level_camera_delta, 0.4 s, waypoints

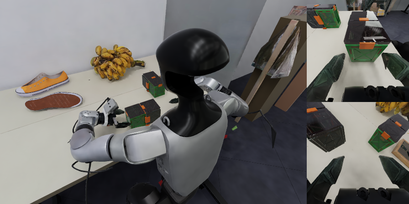R 101 485 608, -71 63 30, 24 -19 95, 82. L -126 515 475, 80 42 42, 46 0 -89, 82. Camera 572, 0 66 75, 100 0 0

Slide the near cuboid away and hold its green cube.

R424452444482432481500 L524515511499500500500
